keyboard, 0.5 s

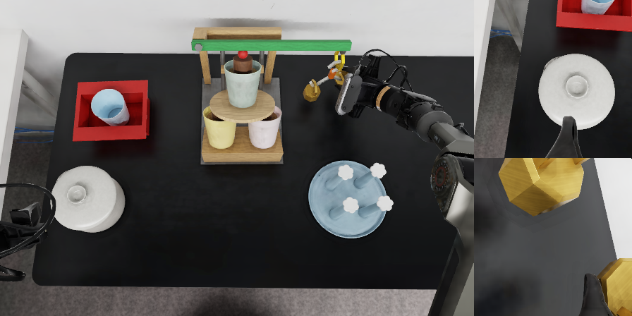R 261 792 437, -42 60 68, 21 -67 72, 37. L -321 532 74, -5 84 55, 100 0 10, 57. Camera 859, 0 96 28, 100 0 0

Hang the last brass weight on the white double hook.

R> a10 f9 s4 k7 e4 j12 x13
